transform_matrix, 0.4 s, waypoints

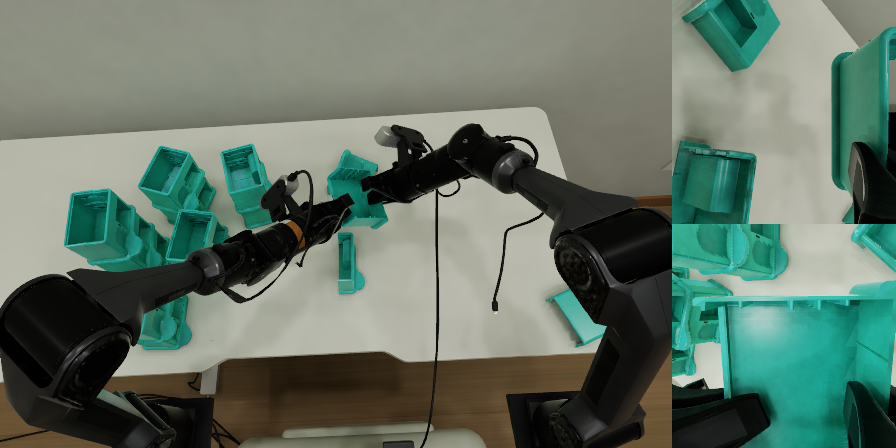R 380 -41 166, 6 64 -76, 26 -75 -61, 7. L 343 21 184, 58 -61 -55, 12 -60 79, 2. Camera 25 8 852, 40 3 -91, -1 -100 -4
right matrix: 0.964 0.260 0.057 0.380 0.164 -0.748 0.643 -0.041 0.210 -0.611 -0.764 0.166; gripper: 0.007
left matrix: 0.806 0.117 0.580 0.343 0.522 -0.601 -0.605 0.021 0.278 0.790 -0.546 0.184; gripper: 0.002

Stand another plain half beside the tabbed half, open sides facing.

right matrix: 0.963 0.266 0.051 0.378 0.171 -0.744 0.645 -0.047 0.209 -0.613 -0.762 0.174; gripper: 0.031
left matrix: 0.810 0.125 0.573 0.342 0.519 -0.608 -0.601 0.021 0.273 0.784 -0.558 0.181; gripper: 0.000
